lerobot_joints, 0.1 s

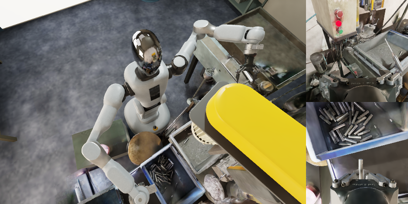R joints 23 46 -70 67 8 -29 -78, 579 -336 -14, 3 -1 -100, 99 -14 3, 10. L joints 161 -36 -143 -89 -53 30 80, 295 582 293, 71 -39 -58, -49 -87 -2, 102. Camera 449 -196 1212, -32 16 -93, 45 89 0
{"right_j1.pos": 23.3, "right_j2.pos": 46.3, "right_j3.pos": -70.1, "right_j4.pos": 67.3, "right_j5.pos": 8.1, "right_j6.pos": -29.2, "right_j7.pos": -78.1, "right_grip.pos": 10, "left_j1.pos": 161.5, "left_j2.pos": -36.2, "left_j3.pos": -142.7, "left_j4.pos": -89.1, "left_j5.pos": -52.9, "left_j6.pos": 30.1, "left_j7.pos": 80.4, "left_grip.pos": 100}

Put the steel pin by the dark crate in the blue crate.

{"right_j1.pos": 25.5, "right_j2.pos": 51.6, "right_j3.pos": -73.0, "right_j4.pos": 69.1, "right_j5.pos": 10.1, "right_j6.pos": -28.3, "right_j7.pos": -77.0, "right_grip.pos": 0, "left_j1.pos": 161.5, "left_j2.pos": -36.2, "left_j3.pos": -142.7, "left_j4.pos": -89.1, "left_j5.pos": -52.9, "left_j6.pos": 30.1, "left_j7.pos": 80.4, "left_grip.pos": 100}
